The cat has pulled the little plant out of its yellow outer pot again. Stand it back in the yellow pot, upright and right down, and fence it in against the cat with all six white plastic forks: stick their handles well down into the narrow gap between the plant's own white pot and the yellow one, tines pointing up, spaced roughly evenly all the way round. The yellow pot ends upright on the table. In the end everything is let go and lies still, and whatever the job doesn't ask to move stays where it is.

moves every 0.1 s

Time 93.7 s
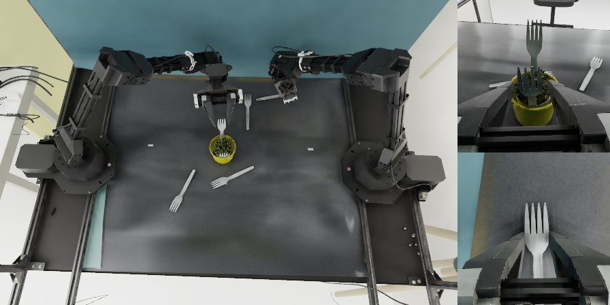C569 R552732400529595508524501403024 L493701352513520403401498486036

R500500500500500500476
hold
R500499500 L498495506
R500498500 L498490511
R500491500 L499483519506499500500
R499486500 L500479527513497501500
R494473492501492500490 L499464520526496497500
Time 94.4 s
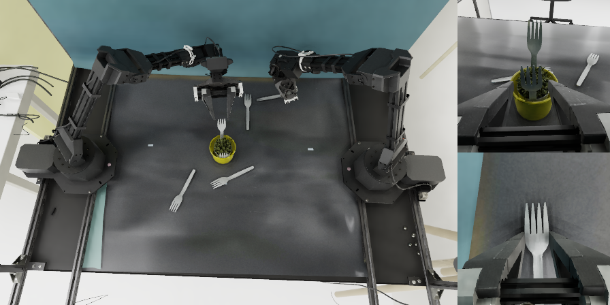C569 R553730400530595507525500403024 L493697357513528405401498486036

R487462485503485501490 L498448511537496492500
R486469462503473502490 L496441501543497489500
R490483443502465502490 L492445494543497489500
R498501439501466502490 L487452489543499489500
R505513444500471501490 L483454488544500488500
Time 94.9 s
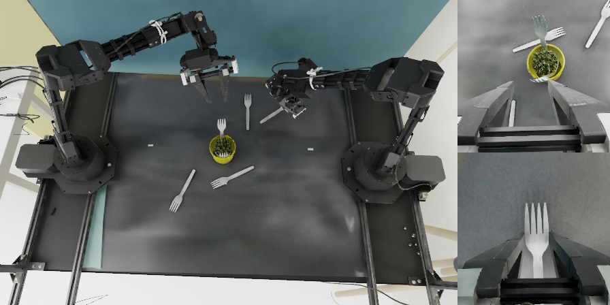C569 R549723380522595520562502422024 L490675358524575438403524490036

R508522466499484500490 L478460484544505488500
R507525485499493499490 L475465480544509489500
R505519497 L476488470541517495500
R504516498 L478508461537523501500
R503510499 L485532458530526507500
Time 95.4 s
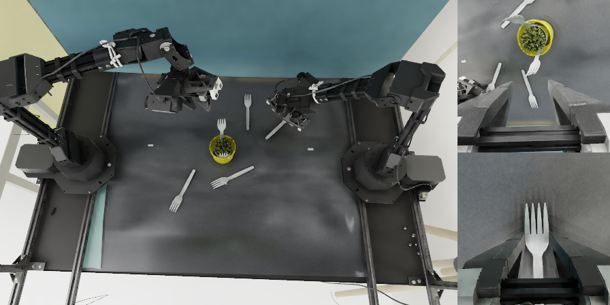C569 R551730374520596522570502429024 L480667345524596484409528531036

R502506499 L491545458526526510500
R502504499 L498554461523525510500
R502504499 L504558461521526508500
R502504499 L510561462519527503500
R501503500 L515562462518529498500
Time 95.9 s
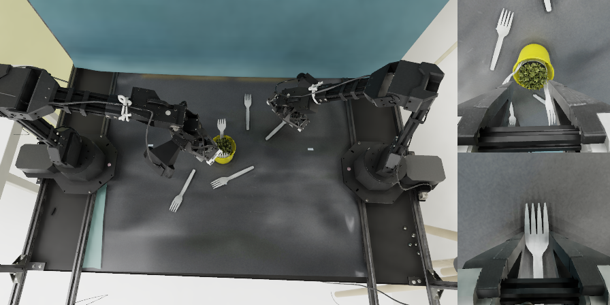C569 R551731374520595522570502429024 L481689325515599508429505571036

R501503500 L519563468515527493500
L522563471512525491500
L522557483508519492500
L521550492505514494500
L516538499503509497500
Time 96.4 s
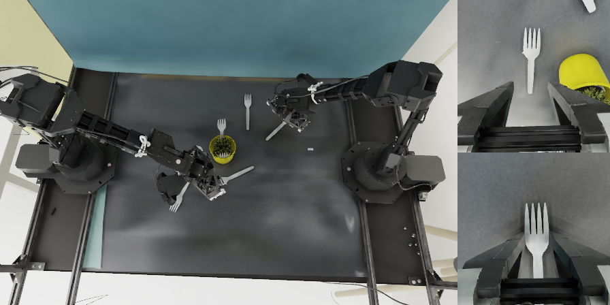C569 R552731374521595522570501429024 L489712314529595513454502589036

L510530503503506499500
L505518504502503500500
L502511505
L500506505
L500505505
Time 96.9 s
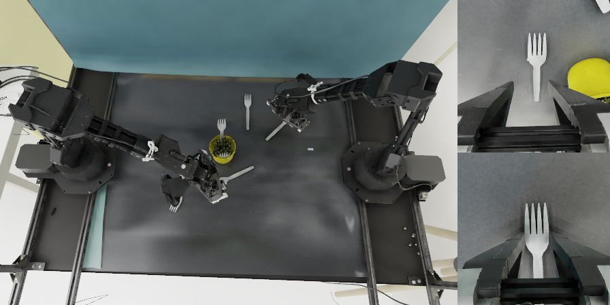C569 R552731374521595522570501429024 L491717314530595513458501591036

L500505505
L500505505
L500503504
L500503502
hold
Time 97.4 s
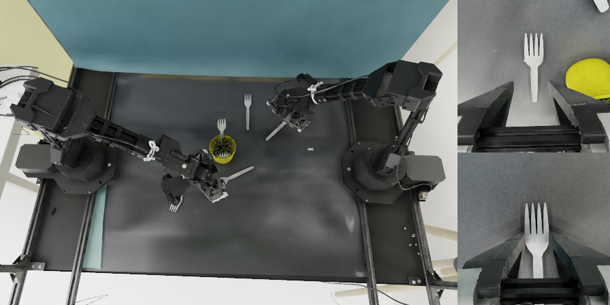C569 R552731374521595522570501429024 L491718315530594514458500591036

hold
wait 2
R499500500500500500518 L500500500500499500508
R499500500500500500518 L500500501500499500508
R499500500500500500515 L500500500500500500505
hold
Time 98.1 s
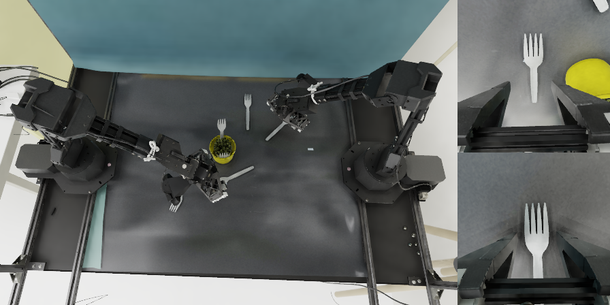C569 R552732374521595522570501429041 L491718315530594514458500591044

hold
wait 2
R500494500 L501503501503500494500
R499487500 L502507503506500488500
R500475499496500502500 L504509501508501485500
R501464499493500504500 L504509497508504484500
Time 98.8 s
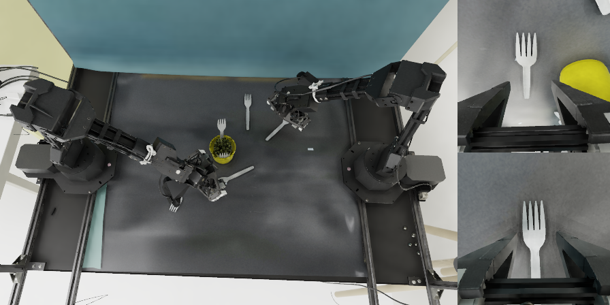C569 R552727373521596518571498429041 L492721318541589521454501589044

R502469502485501511500 L504511496508505486500
R502479505478503516500 L504514497507505488500
R502485508476503521500 L502518497505505494500
R501485509478503524500 L501521496503505498500
R500487507483504524500 L501518496502503500500
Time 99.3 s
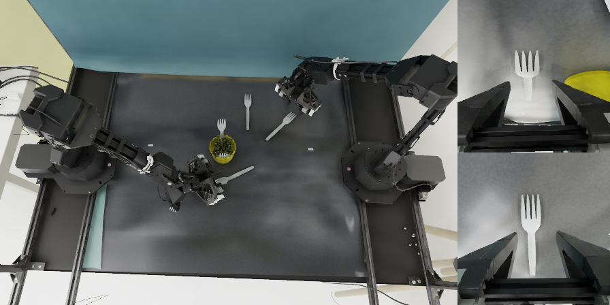C569 R554720375496599487572493431041 L493728318553581525456501590044

R499489506487504521500 L500515496
R501493502492503516500 L500509496
R502496500494503511500 L500506495
R501497499497502506500 L499503495
R501498498499501503500 L500501495
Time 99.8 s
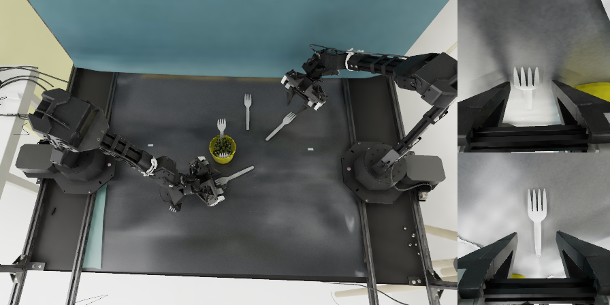C569 R554719377478595477570499429041 L493732318552581526456500590044

R501498498 L499501495
R501498498 L499501495
R501498498 L499501495
R501499499 L499500497
L499501498
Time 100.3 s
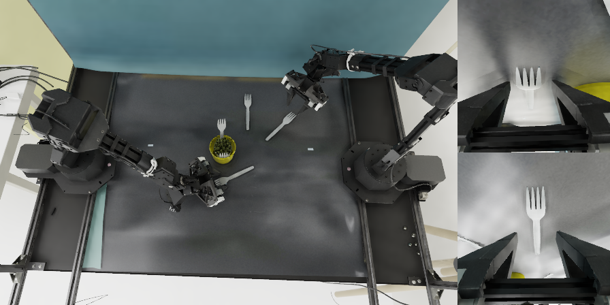C569 R554718376477595477570500429041 L493732318553581525457500590044

L499501498
L499500498
L499500498
L499500498
hold
hold
hold
L499501498
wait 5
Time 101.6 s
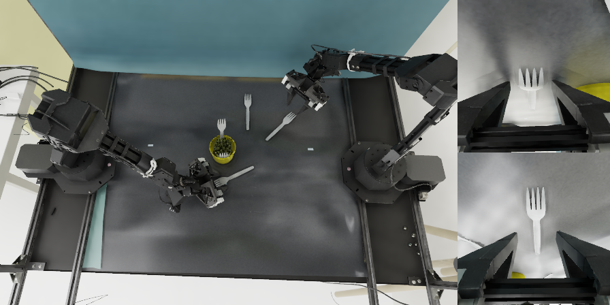C569 R554718376477595477570500429041 L493732317553581525457500591044

L500500501500500500460
L500500501500500500460
L501500502500500500469
L500501502500500500476
L501500502500500500476
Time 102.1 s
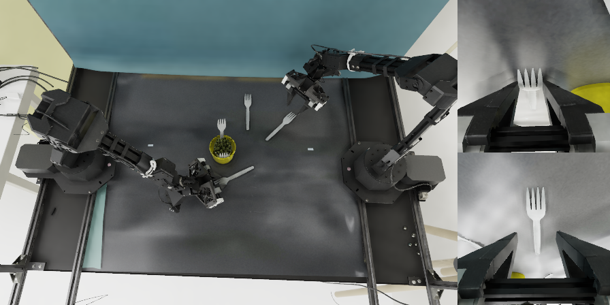C569 R554718376477595477570500429041 L493732316553581525458500591024

L501500503500499500476
L500499502
L500498501
L500493502
L500487502
L504470497495496495490
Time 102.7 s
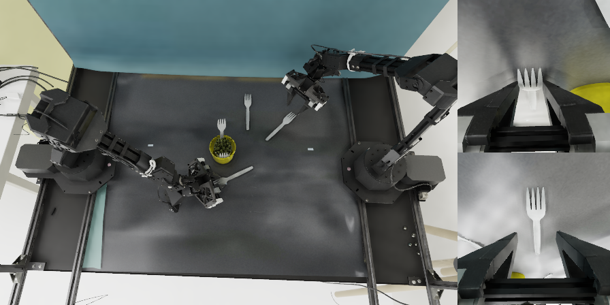C569 R554718376477595477570500429041 L492731316552582524458500591024

L508453491491493490490
L513435483483490482490
L515426477477488477490
L513422477470487474490
L510421480467488473490
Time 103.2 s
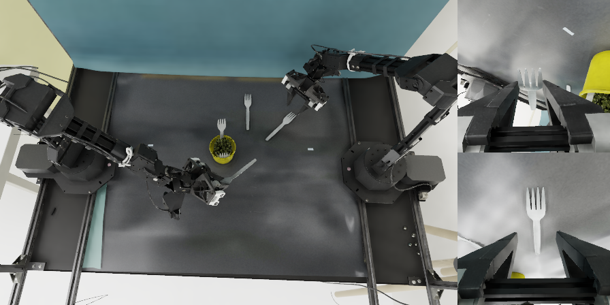C569 R554718376477595477570500429041 L496705309569571510448540575024

L503423493464489475490
L497424503463491477490
L486430518460491480490
L476438528459491483490
L463450531456491488490
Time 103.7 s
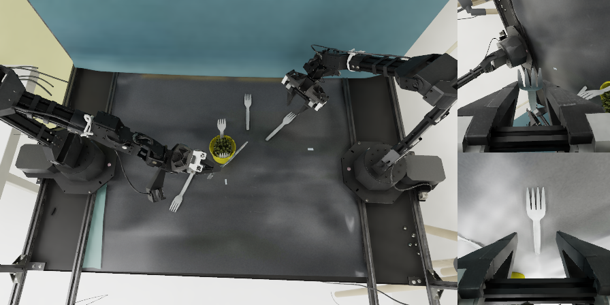C569 R554718376477595477570500429041 L490678312586548485457586526024

L454458531453491492490
L450471526452491497490
L449482523452492502490
L461491521451490506490
L472496523451489510490
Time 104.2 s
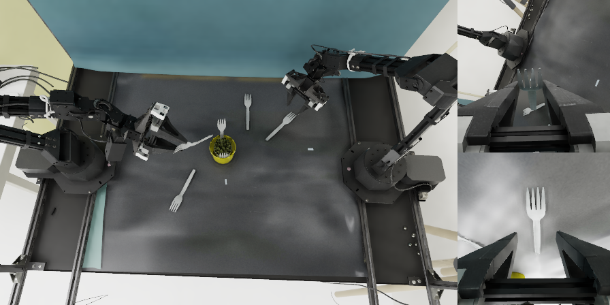C569 R554718376477595477570500429041 L470668323590532469456575451024

L495503532452487515490
L512507540453485518490
L527515546460485517490
L534518550466486515490
L529525540476490511490
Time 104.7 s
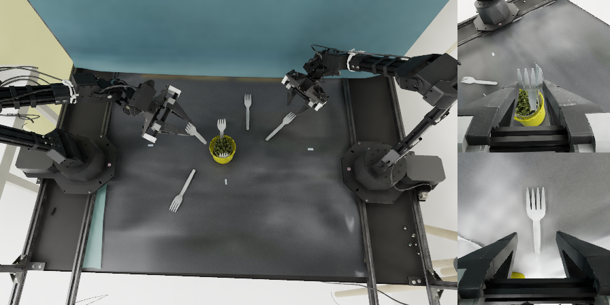C569 R554718376477595477570500429041 L475677338587536466458517411024

L522528532484492507490
L513520518492495503490
L508510511497497500490
L506501508
L504498507
